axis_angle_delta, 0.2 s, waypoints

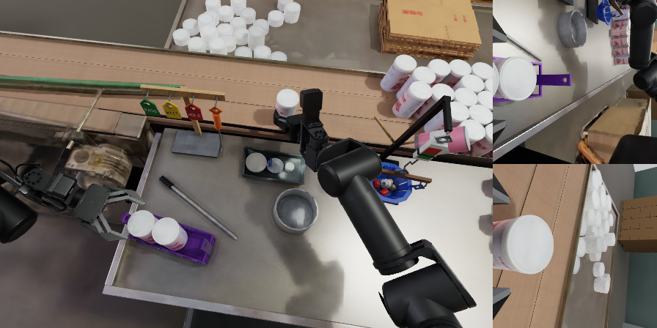R 662 -24 124, 85 31 -43, 34 -94 0, 82. L 271 319 151, -16 -89 -42, -98 18 -1, 77. Camera 156 37 785, 42 6 -90, 14 -99 0

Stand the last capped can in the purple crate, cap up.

right position: 2.5 1.1 -1.1; rotation: 0.81 0.09 0.58 0.3; gripper: 8.2
left position: 2.4 0.1 2.0; rotation: 0.90 -0.42 -0.12 4.3; gripper: 7.7
